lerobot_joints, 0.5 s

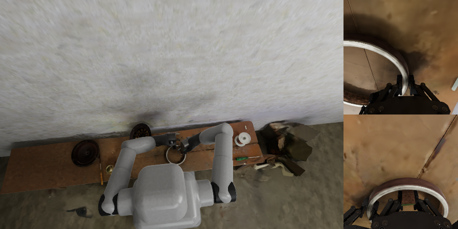R joints 76 17 -143 -85 -142 -22 -18, 292 -122 19, -4 9 -99, -90 -43 0, 17. L joints -62 -8 123 -50 127 -39 23, 346 -73 19, -1 -14 -99, 100 -4 0, 11. Camera 43 -36 1393, 39 -3 -92, -10 -100 -1
{"right_j1.pos": 76.3, "right_j2.pos": 17.4, "right_j3.pos": -143.2, "right_j4.pos": -85.0, "right_j5.pos": -141.7, "right_j6.pos": -22.4, "right_j7.pos": -18.5, "right_grip.pos": 23, "left_j1.pos": -61.6, "left_j2.pos": -8.4, "left_j3.pos": 123.2, "left_j4.pos": -49.9, "left_j5.pos": 127.4, "left_j6.pos": -39.2, "left_j7.pos": 23.3, "left_grip.pos": 16}

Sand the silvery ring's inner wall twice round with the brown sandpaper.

{"right_j1.pos": 76.1, "right_j2.pos": 17.2, "right_j3.pos": -142.9, "right_j4.pos": -84.9, "right_j5.pos": -141.4, "right_j6.pos": -23.4, "right_j7.pos": -18.3, "right_grip.pos": 0, "left_j1.pos": -55.8, "left_j2.pos": 1.1, "left_j3.pos": 109.7, "left_j4.pos": -59.7, "left_j5.pos": 115.3, "left_j6.pos": -51.2, "left_j7.pos": -0.2, "left_grip.pos": 0}
